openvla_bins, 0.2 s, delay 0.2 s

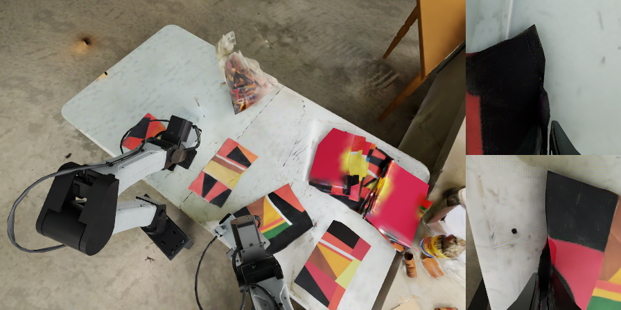R 33 246 717, -8 4 100, 70 -71 9, 9. L -172 -6 847, -2 -1 100, 88 47 2, 9. Camera 787, 0 -43 -90

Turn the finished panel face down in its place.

128 128 128 127 128 128 17 128 128 128 128 128 128 17
